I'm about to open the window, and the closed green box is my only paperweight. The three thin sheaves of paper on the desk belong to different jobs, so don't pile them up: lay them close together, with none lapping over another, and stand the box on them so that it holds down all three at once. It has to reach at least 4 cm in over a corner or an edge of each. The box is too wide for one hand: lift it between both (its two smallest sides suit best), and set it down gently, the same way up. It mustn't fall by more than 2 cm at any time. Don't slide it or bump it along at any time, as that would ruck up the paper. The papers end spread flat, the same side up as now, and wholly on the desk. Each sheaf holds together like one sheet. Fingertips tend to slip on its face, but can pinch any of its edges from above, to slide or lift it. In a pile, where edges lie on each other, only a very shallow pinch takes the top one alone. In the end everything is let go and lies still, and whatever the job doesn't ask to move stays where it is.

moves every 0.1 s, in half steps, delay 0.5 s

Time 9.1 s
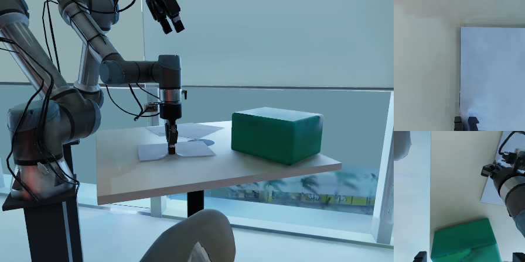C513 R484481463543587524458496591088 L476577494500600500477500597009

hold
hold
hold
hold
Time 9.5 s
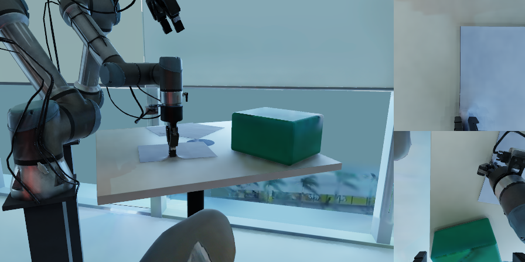C513 R484481463543587524458496591088 L476578492500600500477500597009

hold
L501498503500500500531
L501496503501500498531
L501492503501500498531
L501488503501500498531
L500478512500500500520
L500470522
L502446553500512500500
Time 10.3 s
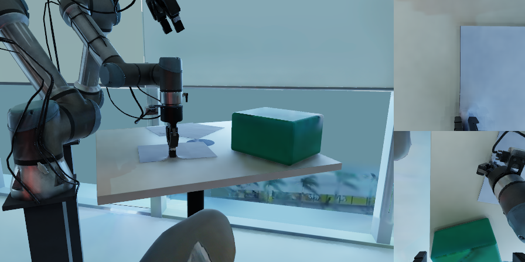C513 R484481463543587524458496591088 L476579492500600500477500597009

L505426581498522499500
L506410625498536499500
L506402658500548500500
L509414688500554500500
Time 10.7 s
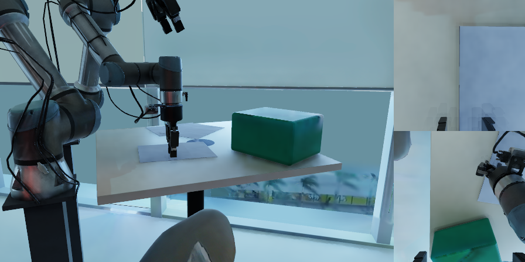C513 R484481463543587524458496591088 L476578492500600501477499597040

L508426707500558500500
L509452721500560500500
L509472728500562500500
L508498730500562500500
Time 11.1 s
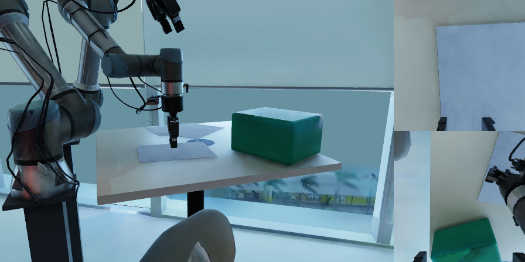C513 R484481463543587524458496591088 L477570500500600500484500599040

L507518732500562500500
L508540718500560500500
L507554706500558500500
L506562674500550500500
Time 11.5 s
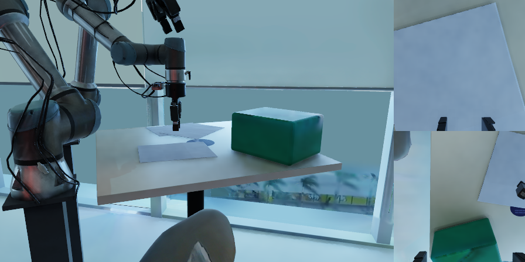C513 R484481463543587524458496591088 L478561524500600500508500600040

L504568647500542500500
L503558611500530500500
L502548579500518500500
L501534550500510500500
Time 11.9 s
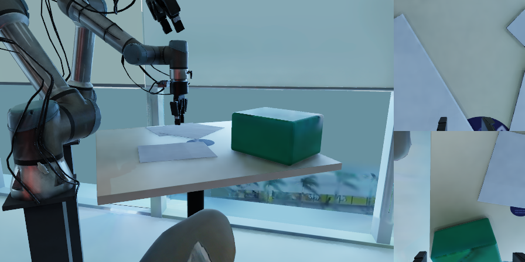C513 R484481463543587524458496591088 L480562551500600500533500594040

L500520531
L499512516
L499506509
L498504506
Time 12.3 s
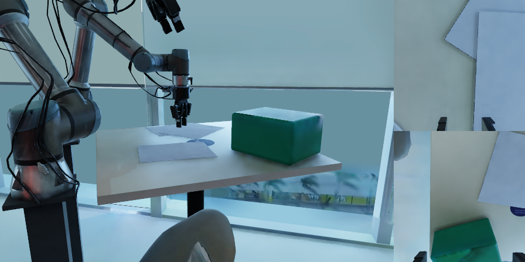C513 R484481463543587524458496591088 L481569569500600500550500587039

L500502504
hold
hold
hold
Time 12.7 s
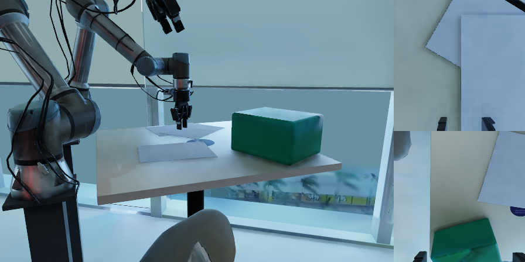C513 R484481463543587524458496591088 L481572574500600500553500585039

hold
hold
L499506497
L499510497
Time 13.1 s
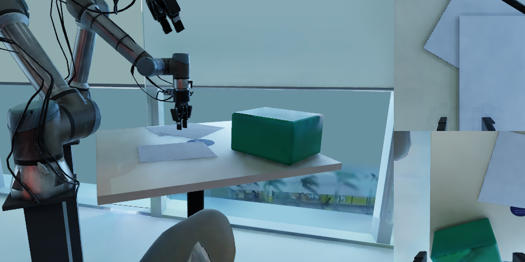C513 R484481463543587524458496591088 L481573574500600500553500585039

L499524497
L500534496
L499540494
L499540494
L499534494
L500526496
L500518496500500500460
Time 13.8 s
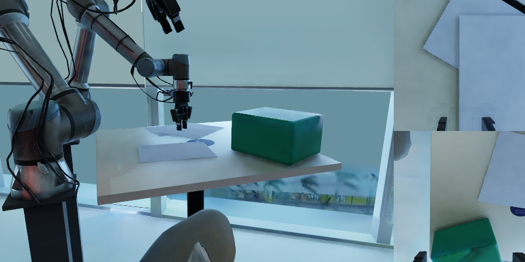C513 R484481463543587524458496591088 L481574574500600500553500585039

L499510497500500500460
L499506497500500500460
hold
L501502498500500500475
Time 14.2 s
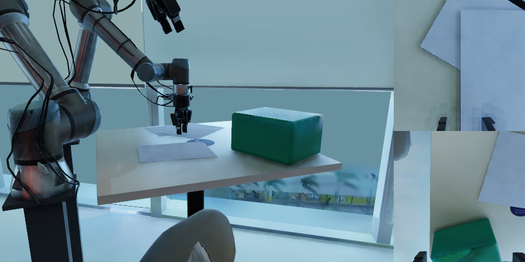C513 R484481463543587524458496591088 L480579574500600500553500585039

L501500498500500500490
L501500498500500500491
L501498498500500500491
hold
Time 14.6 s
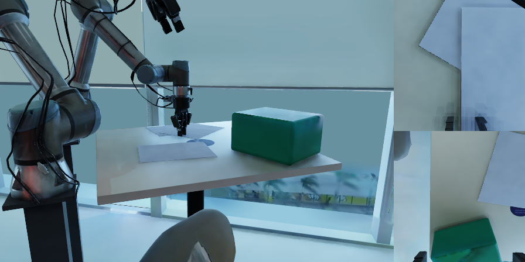C513 R484481463543587524458496591088 L480580574500600500552500585017

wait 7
L503490499
L505482496
L528468482
L550458470
L585460448
L616466429500502500491
L640480414
L657488406500504500491
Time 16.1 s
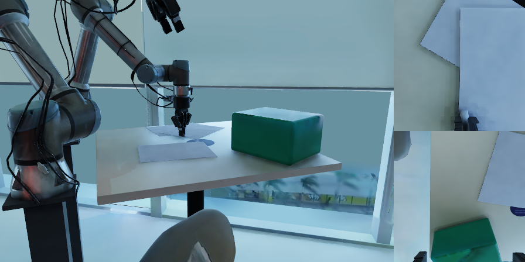C513 R484481463543587524458496591088 L481579573500600500552500585009

L658500404
L655510404
L636520416
L617530427500504500491
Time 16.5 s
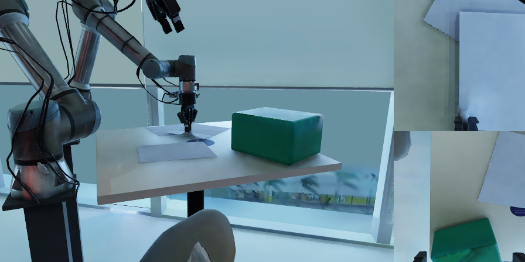C513 R484481463543587524458496591088 L490574568500600500553500585009

L585532448
L560534462
L536526478
L520520487
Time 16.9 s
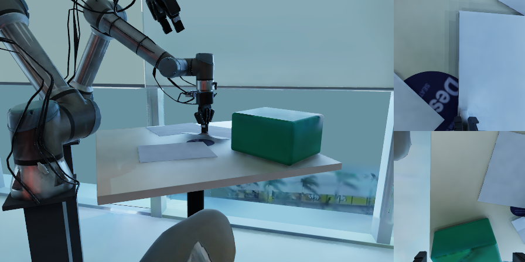C513 R484481463543587524458496591088 L508573557501600500554500584009

L510514492
L505508496
L501506498
L500506500
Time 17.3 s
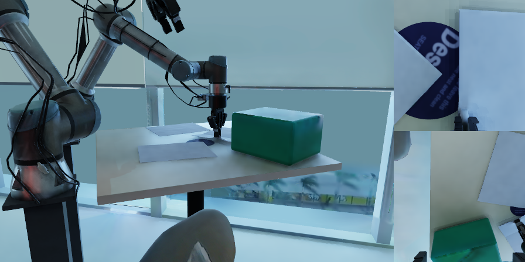C513 R484481463543587524458496591088 L520576550501600500555500584009

L500504500
hold
hold
hold
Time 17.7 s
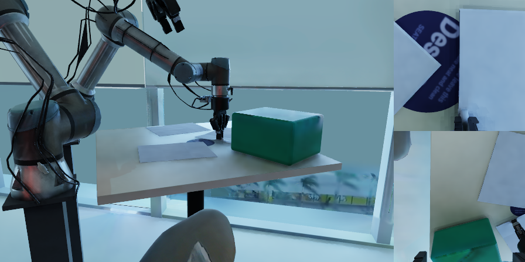C513 R484481463543587524458496591088 L522578549501600500555500583009

hold
hold
L500496500500500500531
L498494499500500500531
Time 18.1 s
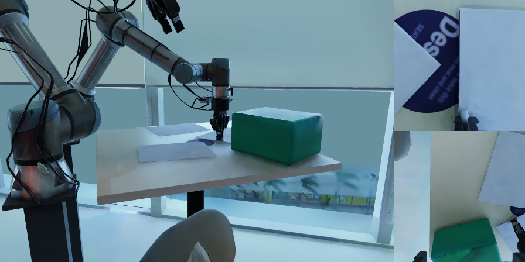C513 R484481463543587524458496591088 L522579549500600500555500583009

L498490499500500500531
L500486500501500498531
L495476504501500498520
L491466511
L471444527500480500500
L453422544498462499500
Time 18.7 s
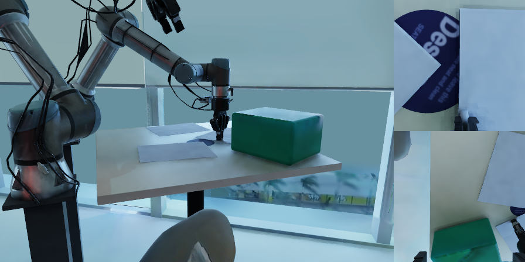C513 R484481463543587524458496591088 L522579549500600500555500583014

L426406572498438499500
L405396594498422499500
L383412613498410499500
L367432627500404500500
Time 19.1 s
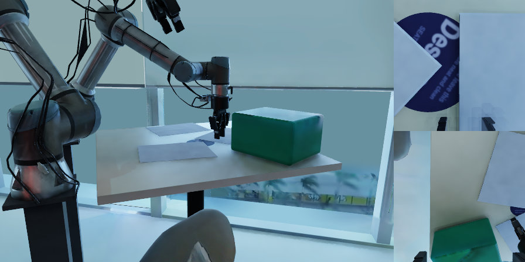C513 R484481463543587524458496591088 L521576549501600500555499583039

L358466635499402502500
L353494639499400502500
L361526632500404500500
L369550625498406499500
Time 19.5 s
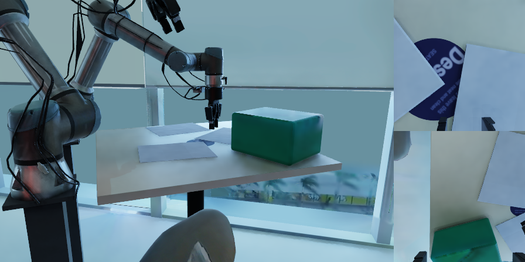C513 R484481463543587524458496591088 L514566556501600500536500593039

L390564603500418500500
L408570586500430500500
L433560561500450500500
L452548545500468500500
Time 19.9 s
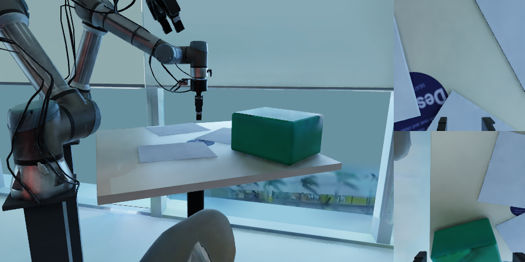C513 R484481463543587524458496591088 L498561572500600500497500600039

L470532528498482499500
L484518518499490497500
L491510511
L496504507
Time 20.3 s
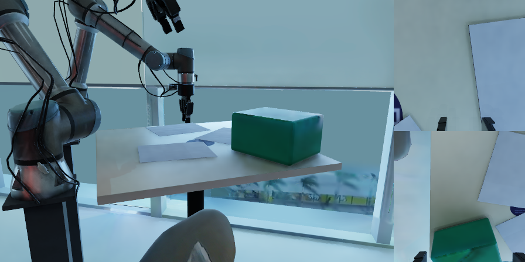C513 R484481463543587524458496591088 L484568585500600500462500593039

L498500503
hold
hold
hold
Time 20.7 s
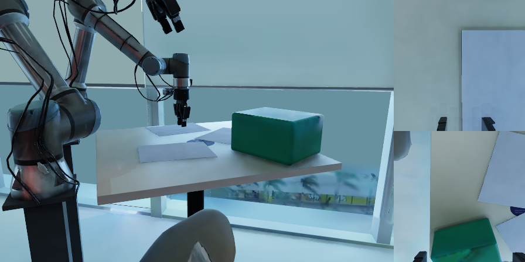C513 R484481463543587524458496591088 L480573589500600500453500588039

hold
hold
hold
hold
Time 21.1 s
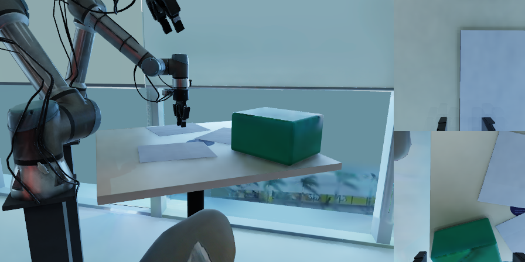C513 R484481463543587524458496591088 L479573589501600500452500588039

L500506500
L499512497
L499526497
L501538498
L501544498
L501544498
L501536498
L501530498
L499520497501500503460
L499514497501500503460
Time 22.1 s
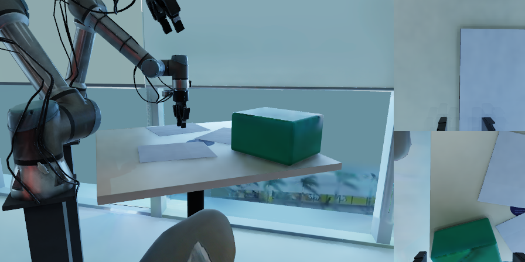C513 R484481463543587524458496591088 L479575589501600500452501588039

L499508497501500503460
L499506497
L501504498500502500475
L501504498500502500490
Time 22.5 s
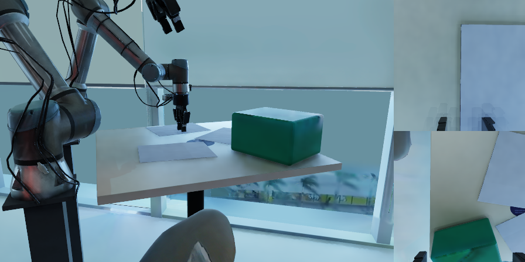C513 R484481463543587524458496591088 L479579589501600500452501588039

L500502500500502500492
L500500500500500500492
L500500500500500500492
hold
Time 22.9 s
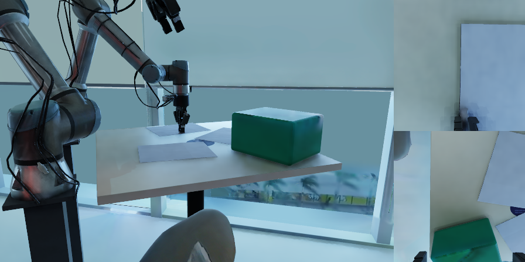C513 R484481463543587524458496591088 L479580589500600500452500588009

hold
hold
hold
hold
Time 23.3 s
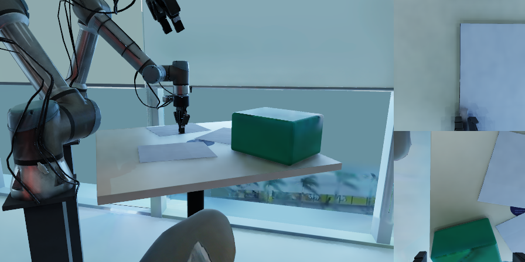C513 R484481463543587524458496591088 L479580589500600500452500588008

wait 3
L503494495500496500492
L509490489500490500492
L523488475500476500492
L539486461500462500492
L556488445500446500492
L567494436500434500492
L567498436500434500492
L564500441500436500492
L551500454500450500492
L539500465500462500492
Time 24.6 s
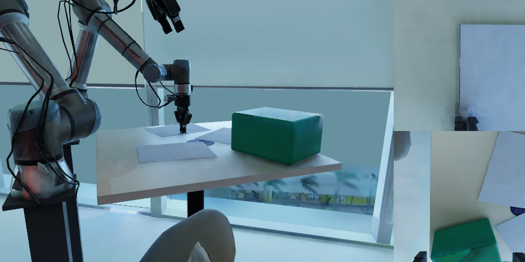C513 R484481463543587524458496591088 L482579586500600500445500584008

L524500477500476500492
L513502487500486500492
L507502493500492500492
L502502497
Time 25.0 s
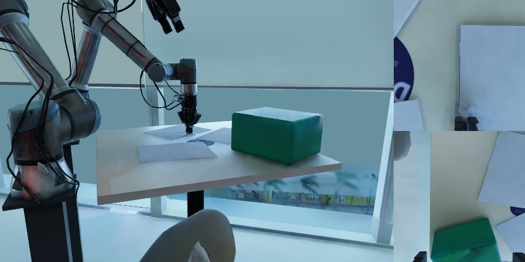C513 R484481463543587524458496591088 L490578579501600500425500566008

hold
hold
hold
hold
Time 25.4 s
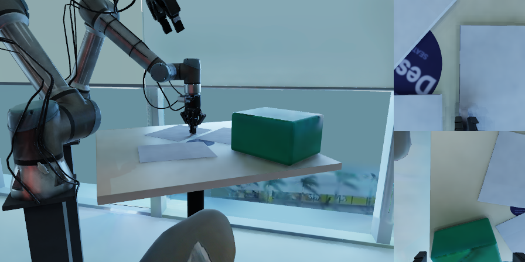C513 R484481463543587524458496591088 L493578576501600500417501556008

hold
R512506503498494499500 L500498500500500500532
R526512504497488501500 L499494502500502500532
R561530513494470498487 L499490502500502500532
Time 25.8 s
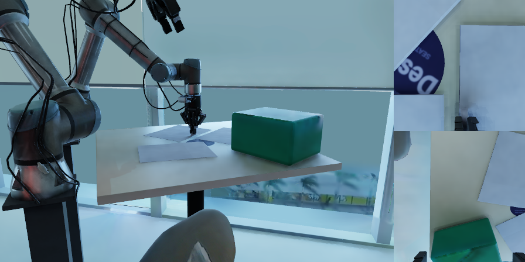C513 R484481463543587524458496591088 L493578576501600500416500555008

R594546520489456498487 L499486502500502500532
R632564527486436496473 L504476498498500499521
R663578535483422494473 L511468493499500497505
R684590539484412492465 L528446482494480494508
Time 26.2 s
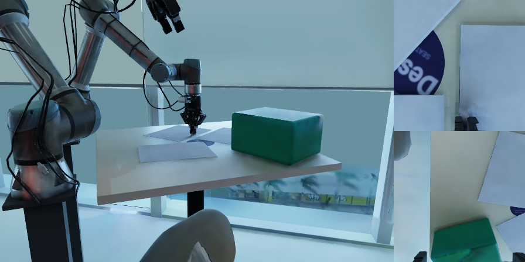C513 R485481463543587524458496591088 L493579576501600500416500555008

R695596541485406490473 L543426473489462491508
R701600542487404487464 L566402459483438489519
R702602543488402485474 L584386449475420487519
R705604543490402482465 L600378440471408486524
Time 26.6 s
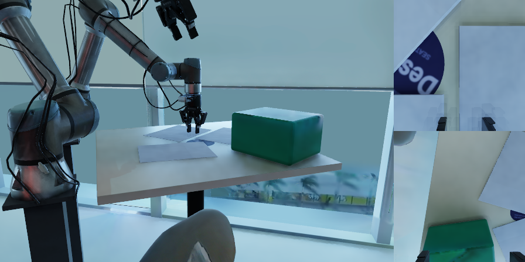C513 R495486464539588527444499583079 L493577576501600500417500555040

R705604543493402481473 L611376433467402489522
R707604544494402480465 L619380429463400491524
R707604544497402479474 L626386424462398493522
R705604543499402476471 L631398420457400497519
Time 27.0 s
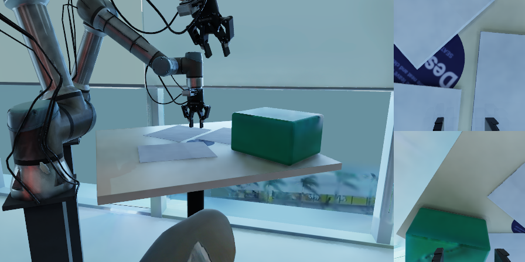C513 R517497469530589534417507556052 L498570573504600497410505544047

R704604544502402475479 L636406416456400498517
R704604544504402474484 L635420418455404500508
R704604544505402473493 L632430418456410503506
R696602542508408472495 L620448427460422503500
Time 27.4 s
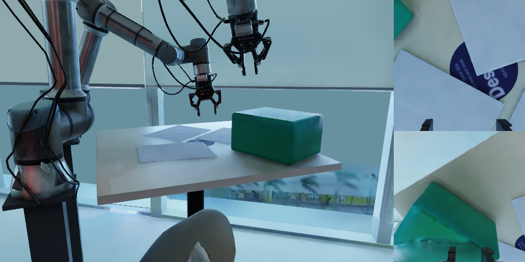C513 R542509474521588542403515518026 L511555565513598487401513504069

R686598540511412471500 L606462434463434505500
R663586535511428476500 L582476450473454504500
R640574530510442480500 L562484461482470503500
R605558524506460487500 L539492475490484501500
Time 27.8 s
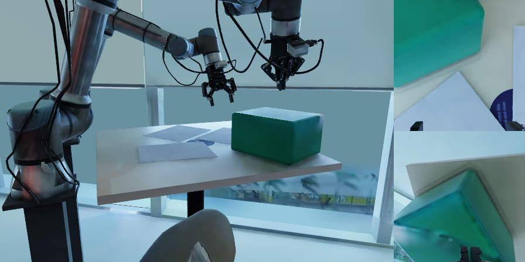C513 R566521478511587548406525478003 L527544555522595477408512462087

R578544519504474490500 L524496484494492501500
R549528512503484495500 L513498491
R528518508502492497500 L507500497
R516510505 L501500498
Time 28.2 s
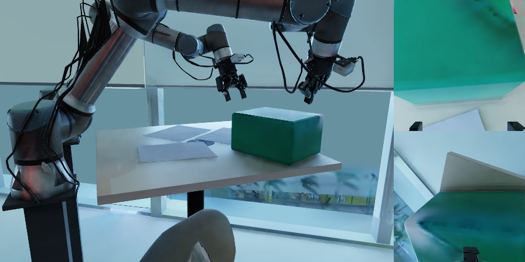C513 R589532483502584554423536448000 L540539547528591471423503436087

R507506504
R503504502
hold
hold
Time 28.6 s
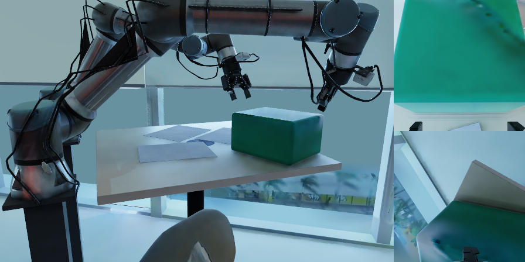C513 R600537485499583556432540439000 L544538545529591469426500432087

hold
hold
hold
hold
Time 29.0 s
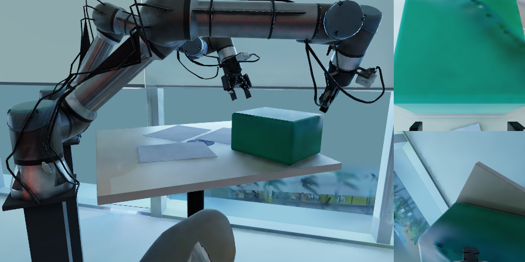C513 R601538485499583556433541438000 L544538545529591469427500432087

R498506499 L500506500
R497512501 L498510499
R496536502 L502532497
R493556503 L503554495
R491574506 L507576493
R490588508 L508592491
R486588510 L512592489
R484584514 L514590485
R480572516 L516574482
R478560519 L518560479
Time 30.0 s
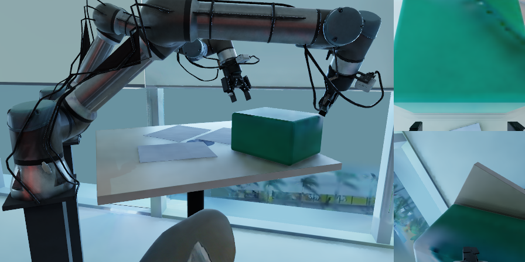C513 R601542486498583556433541438000 L544541545529591469427500432087

R479542518 L517544480
R483526515 L516530482
R489512510 L513516487
R491504506 L508508491
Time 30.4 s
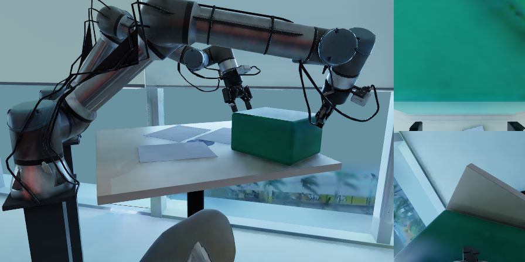C513 R599552487499583556433541438000 L546551543529591469427500432087

R496500502 L506504494
R497496501 L504502498
R499496502
R500494500
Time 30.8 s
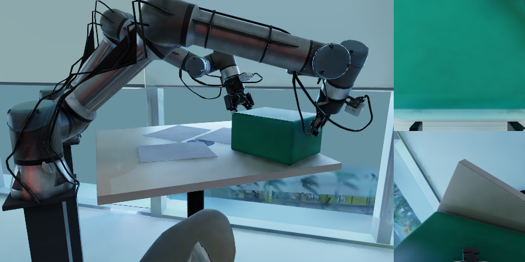C513 R597559489498583556433541438000 L547558541528591469427500432087

R500496500
hold
hold
hold
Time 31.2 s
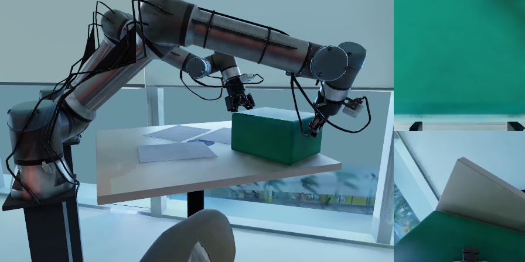C513 R596560490498583556433541438000 L548558541528591469427500432087

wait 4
R500500500
R499500502
hold
R498500503
L500500500
R496500502 L501500498
R496498502
R496498502
R498498503
hold
R498500503
L501500498
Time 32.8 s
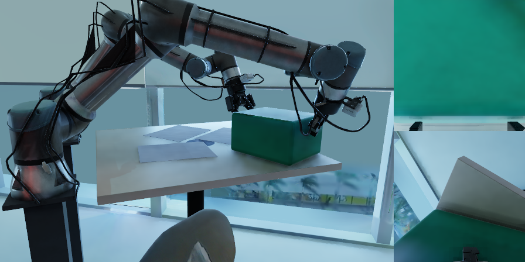C513 R596559490498583556433541438000 L548558541529591469427500432087

hold
R498500503 L501500498
L502500497
hold
R498494503 L502494497
R498486503 L502486497
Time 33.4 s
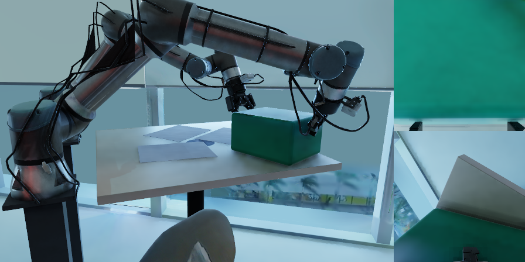C513 R596559490499583556433541438000 L549558540529591469427500432087

R496474502 L503474495
R496466502 L503464495
R498470503 L503464495
R498476503 L503466495
R498486503 L503474495
R498492503 L503482495
R498496503 L503486495
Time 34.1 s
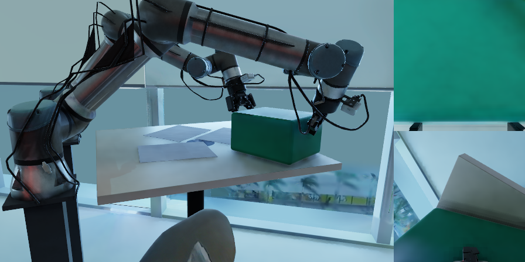C513 R596558490499583556433541438000 L549558540528591469427500432087

R498498503 L503488495
R498498503 L503488495
R498498503 L503488495
R498498503 L503488495
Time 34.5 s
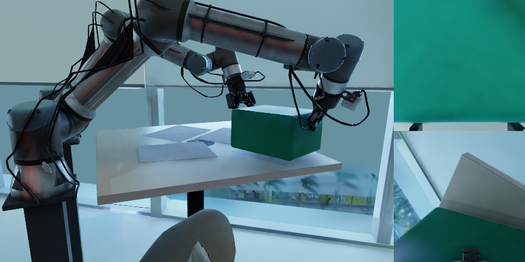C513 R596555490499583556433541438000 L549556540528591469427499432087

R498498503 L503488495
R498498503 L503488495
R498498503 L503488495
R498498503 L503486495
R497498505 L503484495500502496500
R497498505 L503482495
R497498505503500499500 L503482495
R497500505 L503482495
R497500505 L503482495502502494500
R497500505 L503482495
R498500503 L502482494
R498500503 L503484492
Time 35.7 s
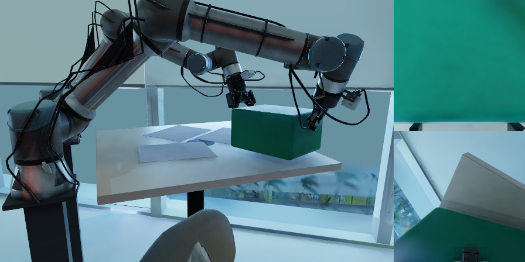C513 R596554490499583556433541438000 L549555540528591470427500432087

R498500503 L503486492
R498498503 L503488492
R498498503 L503490492
R497498505 L502490494
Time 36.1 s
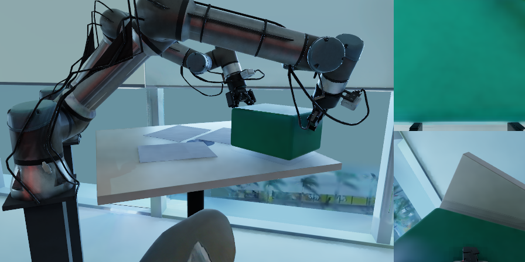C513 R595555491499582557433542439000 L549554540529591470426501432087

R497498505 L502490494
R497500505 L502490494
R497500505 L502490494
R498500503 L503490492
R498500503 L503490492
R498498503 L503490492
R498498503 L503490492
R488498511 L493490500
R478498517 L482490505
R468498525 L473488513
R462498530 L467488519
R458498533 L463490521
R455498533 L460490522
R459498531 L464490520
